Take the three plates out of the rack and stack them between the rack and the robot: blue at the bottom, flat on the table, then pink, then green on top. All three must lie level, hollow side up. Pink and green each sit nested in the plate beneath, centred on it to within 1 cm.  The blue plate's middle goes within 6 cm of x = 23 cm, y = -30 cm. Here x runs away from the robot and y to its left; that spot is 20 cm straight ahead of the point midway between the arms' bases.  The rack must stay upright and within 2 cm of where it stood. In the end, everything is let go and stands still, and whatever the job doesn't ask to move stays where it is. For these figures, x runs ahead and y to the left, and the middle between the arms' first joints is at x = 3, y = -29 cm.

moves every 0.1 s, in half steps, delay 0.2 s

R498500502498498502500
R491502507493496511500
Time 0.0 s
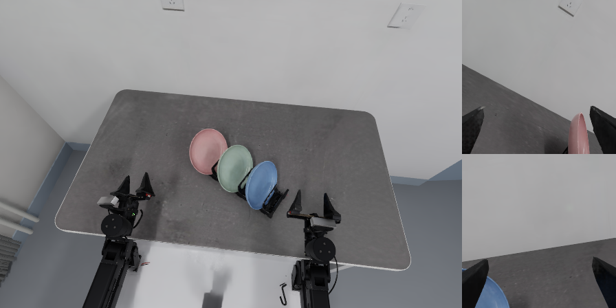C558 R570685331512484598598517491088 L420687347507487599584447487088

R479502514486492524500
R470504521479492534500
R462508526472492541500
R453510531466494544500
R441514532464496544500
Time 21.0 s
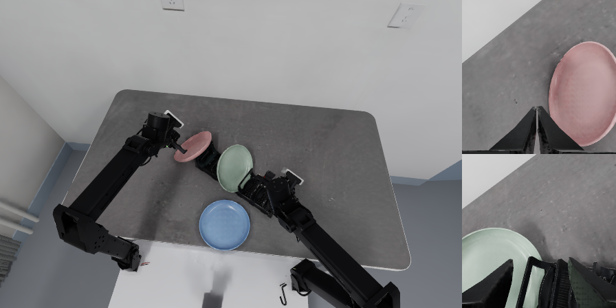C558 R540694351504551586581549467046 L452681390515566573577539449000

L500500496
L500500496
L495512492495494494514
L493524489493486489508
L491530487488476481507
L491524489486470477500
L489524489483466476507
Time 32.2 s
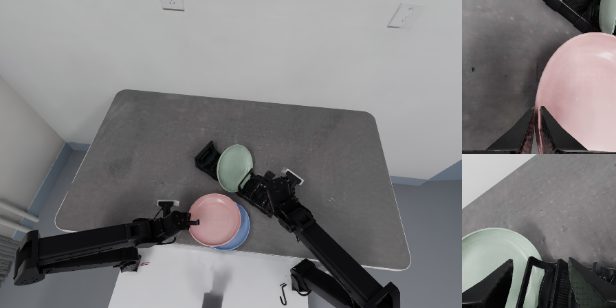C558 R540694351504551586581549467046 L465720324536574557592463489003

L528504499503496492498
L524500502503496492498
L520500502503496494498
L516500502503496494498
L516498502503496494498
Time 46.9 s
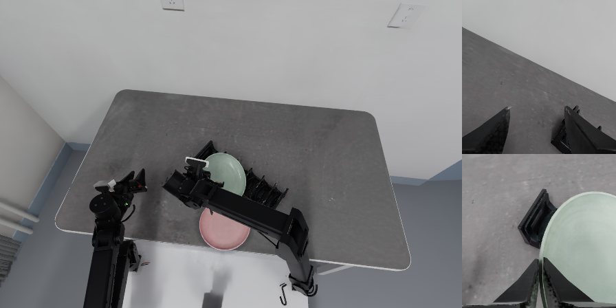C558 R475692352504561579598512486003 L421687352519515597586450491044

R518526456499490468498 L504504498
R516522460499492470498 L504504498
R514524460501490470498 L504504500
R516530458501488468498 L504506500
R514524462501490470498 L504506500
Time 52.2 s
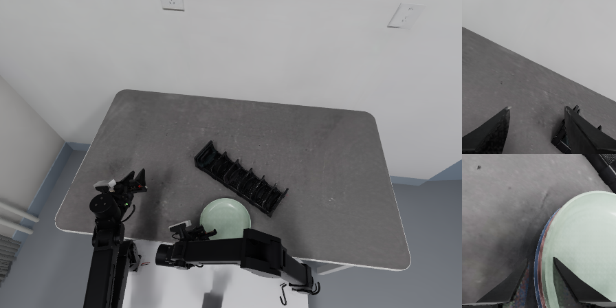C558 R474732314513569571591463519022 L421687352519515597586450491044

R511396493506502495530 L504504500
R519386490506502495540 L504506500
R525388489505502493532 L504506500
R524428496505502493518 L504504498
R520468502505502493505 L504504498
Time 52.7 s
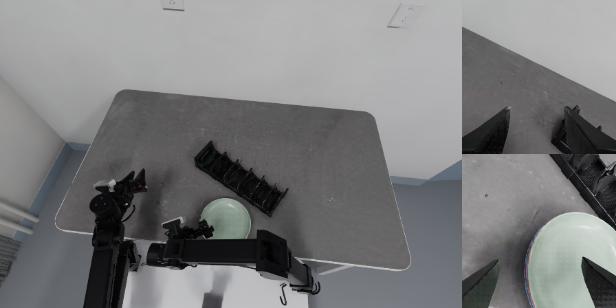C558 R472712312512569572591464520076 L421687352519515597586450491044

R515492505505502493500 L504504500
R511492505506502495500 L504506500
R511492505506500495500 L502506500
R511492505506500495500 L502504500
R511490505506500495500 L504504498
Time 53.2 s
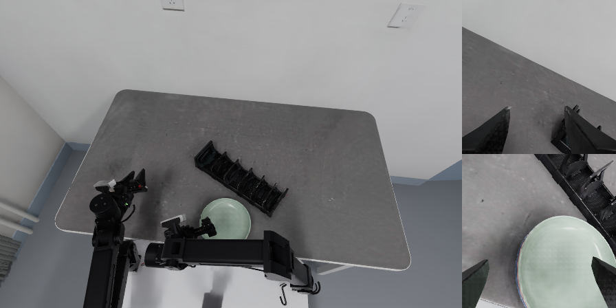C558 R473707311512569571591463519087 L421687352519515597586450491044

R509490505506500495500 L504504498
R509490505506500495500 L504504500
R509490505506500495500 L504506500
R509490505506500495500 L504504500
R511490505506500495500 L504504498
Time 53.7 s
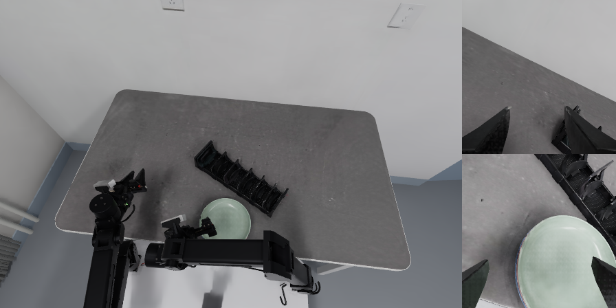C558 R473707311513569571591463519087 L420687352519515597586450491044

R509490505 L504504498
R504492504 L504504500
R504494504 L504506500
R504494504 L504504500
R504494504 L504504498
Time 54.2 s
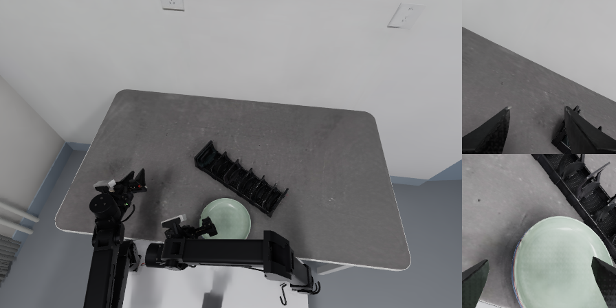C558 R474707311514568572590462519087 L420687352519515597586450491044

R504494504 L504504498
R504494502 L504504500
R502494502 L504506500
R502496502 L504504500
L504504500
L504504498
L506504497
L506504499
L504504500
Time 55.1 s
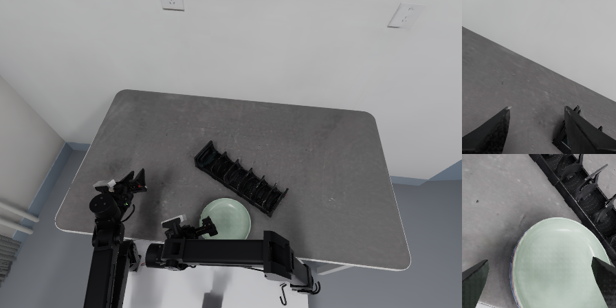C558 R474706311514567573590461519087 L420687352519515597586450491044

L502504500
L504504498
L504504498
L504504500
L504506500
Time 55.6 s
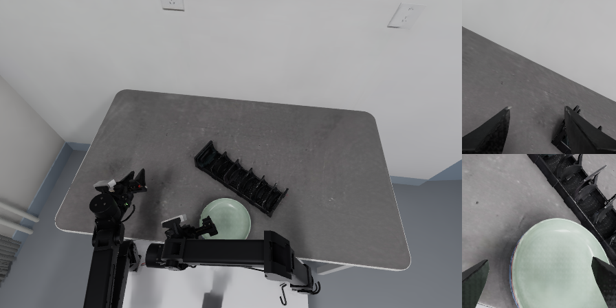C558 R474706311514567573590461519087 L420687352519515597586450491044

L504504500
L504504498
L504504498
L504504500
L504506500
L504504500
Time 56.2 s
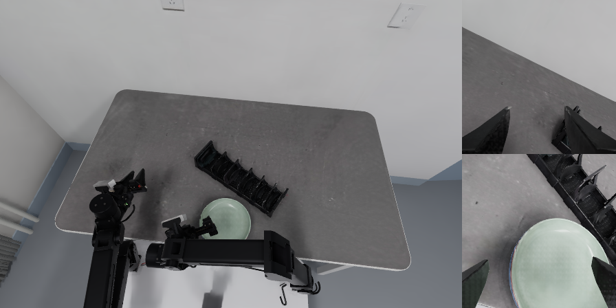C558 R474706311514567573590461518087 L420687352519515597586450491044

L504504498
L504504498
L504504500
L504506500
L504504500
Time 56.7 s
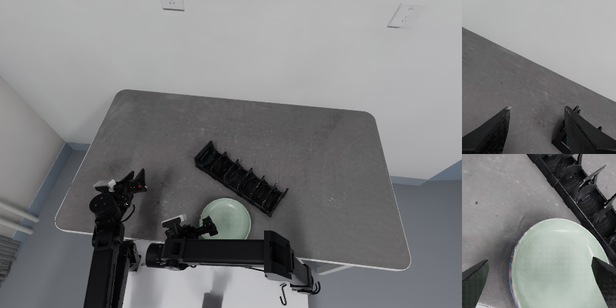C558 R474706311514567573590461518087 L420687352519515597586450491044

L504504498
L504504498
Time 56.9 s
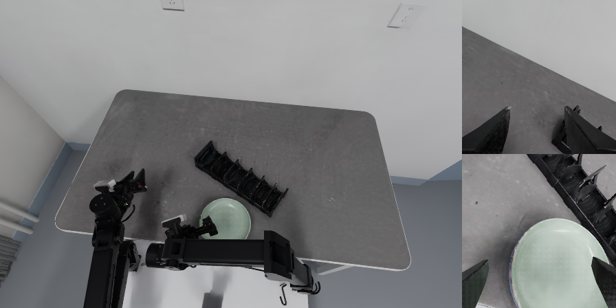C558 R474706311514567573590461518087 L420687352519515597586450491044

done
